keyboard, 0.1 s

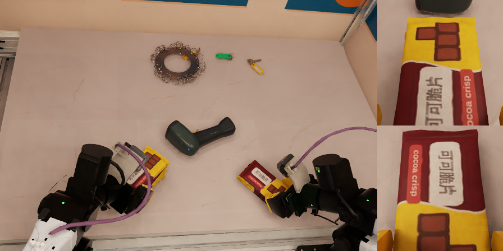R 349 848 448, -48 73 48, 70 0 71, 66. L -16 793 425, 48 61 62, 80 -1 -61, 80. Camera 887, 12 80 59, 99 -14 0

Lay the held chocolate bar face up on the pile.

R> x34 L> a1 r1 x5
